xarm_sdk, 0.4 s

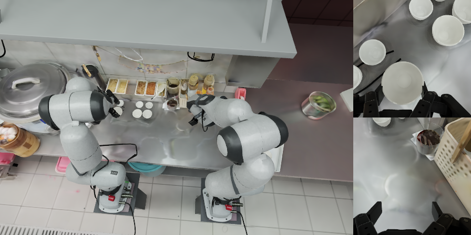R 442 -133 113, 20 38 -90, 89 -46 0, 88. L 475 408 46, 18 -22 -96, -72 -69 2, 65. Camera -151 -48 1221, 47 2 -88, 7 -100 2
right.set_servo_cartesian([442.3, -132.8, 112.9, -179.8, -25.3, 62.4])
right.set_gripper_position(850)
left.set_servo_cartesian([475.4, 407.5, 46.4, 178.6, -16.6, -46.0])
left.set_gripper_position(623)

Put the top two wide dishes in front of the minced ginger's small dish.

right.set_servo_cartesian([442.3, -132.6, 112.9, -179.8, -25.3, 62.3])
right.set_gripper_position(849)
left.set_servo_cartesian([482.4, 410.5, 32.9, 179.8, -17.3, -46.0])
left.set_gripper_position(237)
